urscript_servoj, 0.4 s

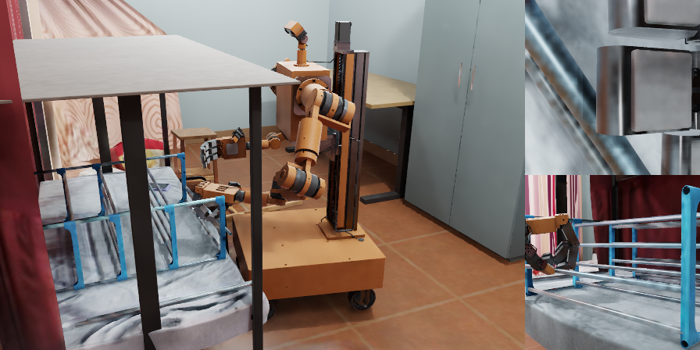R joints 54 -69 -85 -94 19 -27 90, 321 -323 216, -5 99 12, -59 -12 80, 114, tips -130 -31 146, -226 -161 109, -204 -194 105, -175 -219 94. L joints -113 -48 -5 105 84 -60 67, 455 243 94, 0 -1 -100, 90 44 0, 0, tips -139 68 119, -121 92 110, -67 84 91, -45 108 82. Torso joints 358. Base. Camera 583 2129 964, -17 -92 -34, -98 18 0
servoj([0.9503, -1.2017, -1.4853, -1.6379, 0.3308, -0.4790, 1.5675]) # right
rq_move(0) # right
set_thumb([-0.130, -0.031, 0.146]) # right
set_index([-0.226, -0.161, 0.109]) # right
set_middle([-0.204, -0.194, 0.105]) # right
set_ring([-0.175, -0.219, 0.094]) # right
servoj([-1.9654, -0.8447, -0.0822, 1.8244, 1.4591, -1.0473, 1.1711]) # left
rq_move(255) # left
set_thumb([-0.139, 0.068, 0.119]) # left
set_index([-0.121, 0.092, 0.110]) # left
set_middle([-0.067, 0.084, 0.091]) # left
set_ring([-0.045, 0.108, 0.082]) # left
set_torso([0.358])
set_base([0.000, 0.000, 0.0000])

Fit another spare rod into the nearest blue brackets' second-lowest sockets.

rq_move(1) # right
set_thumb([-0.131, -0.031, 0.146]) # right
set_index([-0.225, -0.161, 0.110]) # right
set_middle([-0.203, -0.194, 0.105]) # right
set_ring([-0.174, -0.219, 0.094]) # right
servoj([-1.9704, -0.8519, -0.0846, 1.8192, 1.4544, -1.0384, 1.1712]) # left
set_thumb([-0.140, 0.069, 0.118]) # left
set_index([-0.122, 0.092, 0.110]) # left
set_base([0.000, 0.000, 0.0003])
